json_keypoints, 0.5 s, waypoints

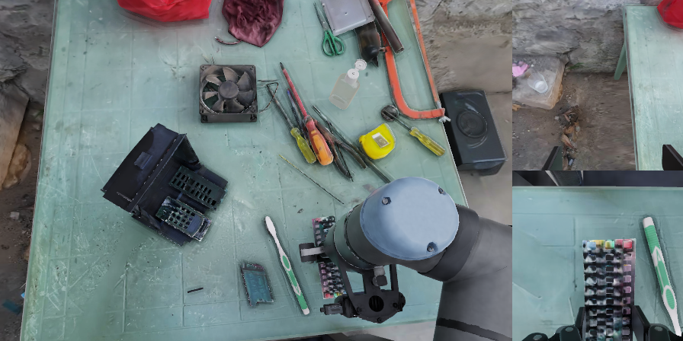R 270 -181 63, -1 0 -100, 0 100 0, 45. L 371 476 421, 48 -2 -88, -1 -100 2, 87. Camera 218 -12 692, 33 -9 -94, -11 -99 5
{"right": {"points": [270.3, -180.8, 183.4, 269.8, -213.5, 63.5, 269.6, -148.8, 63.3]}, "left": {"points": [314.3, 478.9, 526.3, 370.8, 423.0, 421.7, 372.2, 530.0, 420.0]}}

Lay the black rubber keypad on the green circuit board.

{"right": {"points": [251.8, -103.2, 179.2, 252.6, -116.1, 59.2, 249.9, -91.1, 59.1]}}
